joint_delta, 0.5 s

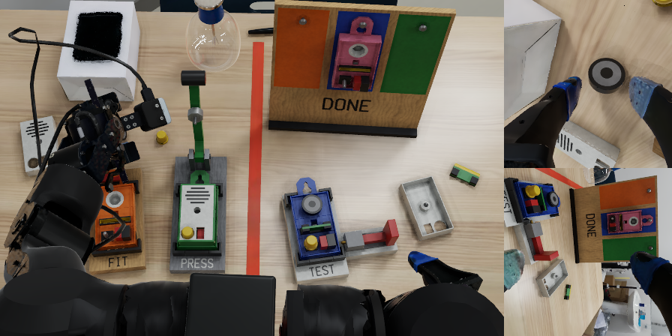R joints -78 48 10 110 -42 -35 20, 129 -192 186, 82 46 -34, 42 -10 90, 91. L joints -42 -17 38 28 24 -30 17, 420 227 29, 47 6 -88, -81 -36 -46, 42. Camera -99 -8 1012, 42 1 -91, 2 -100 0

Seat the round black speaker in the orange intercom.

L464529517408516525454458
